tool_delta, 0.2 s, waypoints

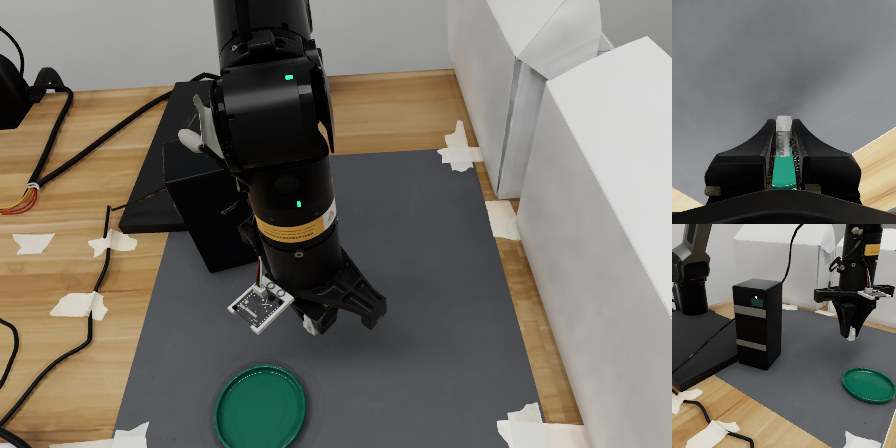R -51 385 216, 0 100 -4, 76 -3 -65, 12. Camera 450, -7 77 64, 100 9 0

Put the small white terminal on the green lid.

R472503502500499502489
